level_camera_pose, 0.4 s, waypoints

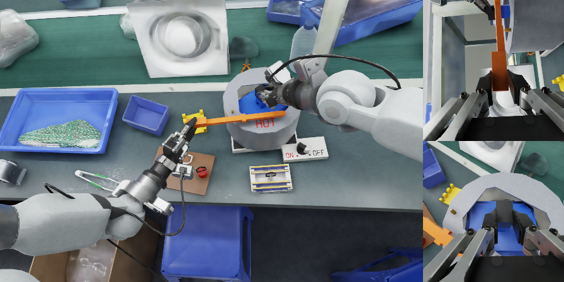R 53 672 479, -41 71 57, 82 1 58, 22. L -131 677 398, 53 -1 85, 0 100 1, 20. Camera 850, -11 89 45, 99 12 0
R513668370459571557582501558022 L467669349553499585500600501020

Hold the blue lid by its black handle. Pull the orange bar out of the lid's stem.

R515667371447571547567500575000 L477670348553500585500600500000
